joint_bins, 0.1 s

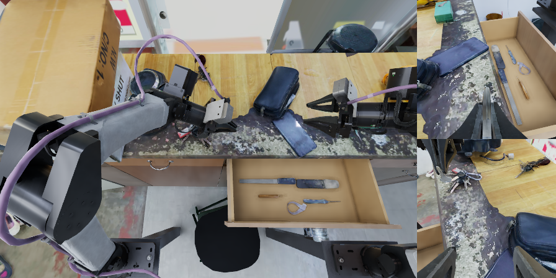R joints 4 93 58 -17 -54 -46, 361 -177 357, 30 83 -47, 94 -34 0, 47. L joints -23 117 75 -20 64 60, 338 29 314, -16 -91 -39, -98 19 -3, 7. Camera 110 90 797, 37 1 -93, 1 -100 -1

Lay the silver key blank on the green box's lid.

134 135 120 163 122 146 137 128 127 119 158 131 105 0
